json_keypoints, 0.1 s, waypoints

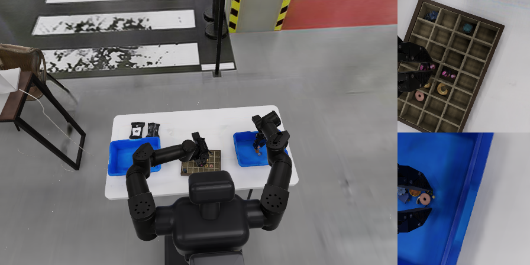R 517 -394 23, 0 0 -100, 31 -95 0, 32. L 407 -7 43, 0 0 -100, 25 -97 0, 14. Camera -160 44 1437, 50 -3 -87, -7 -100 0
{"right": {"points": [516.3, -393.8, 142.6, 508.6, -369.4, 22.6, 524.9, -418.6, 22.7]}, "left": {"points": [406.8, -7.3, 163.2, 411.3, -23.5, 43.1, 402.7, 9.6, 43.2]}}

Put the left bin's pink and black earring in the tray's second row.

{"right": {"points": [516.7, -394.7, 143.0, 510.7, -376.3, 23.2, 522.6, -411.4, 22.9]}, "left": {"points": [406.5, -7.0, 163.6, 412.9, -31.4, 43.5, 400.2, 18.0, 43.6]}}
